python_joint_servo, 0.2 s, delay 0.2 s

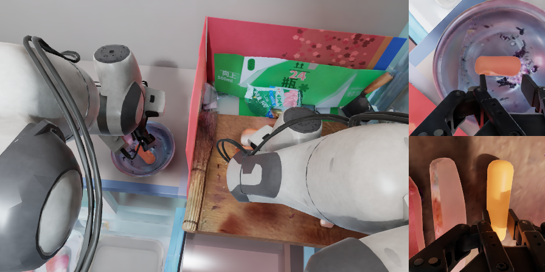R joints 35 18 -18 -140 14 158 -89, 468 -125 58, 1 0 -100, -100 -4 -1, 25. L joints -14 18 14 -130 -9 147 44, 538 251 94, -1 1 -100, 63 78 0, 47. Camera 112 0 882, 51 8 -85, 16 -99 0
right.servo_j([0.606, 0.307, -0.312, -2.445, 0.241, 2.750, -1.549])
right.gripper.move(0.025)
left.servo_j([-0.249, 0.322, 0.243, -2.262, -0.157, 2.561, 0.763])
left.gripper.move(0.047)

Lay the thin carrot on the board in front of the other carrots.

right.servo_j([0.586, 0.357, -0.309, -2.374, 0.252, 2.715, -1.568])
right.gripper.move(0.000)
